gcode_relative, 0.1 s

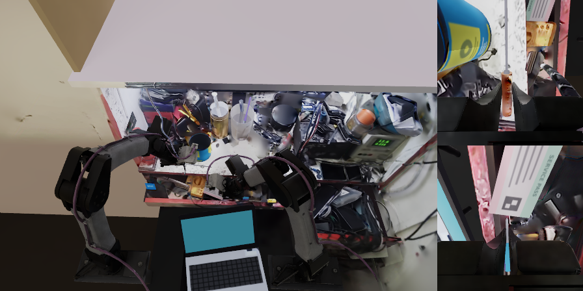R 286 -72 43, 2 46 -89, 100 -4 0, 3. L 370 140 184, 13 -51 -85, -97 10 -21, 16. Camera -97 -42 1051, 54 3 -84, 3 -100 -1

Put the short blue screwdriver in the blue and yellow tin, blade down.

T1 G91 G1 X-2.9 Y-3.5 Z9.8 A0.0 B0.3 C-0.1 S0.0
T2 G91 G1 X0.0 Y0.0 Z0.0 A0.0 B0.0 C0.0 S0.0
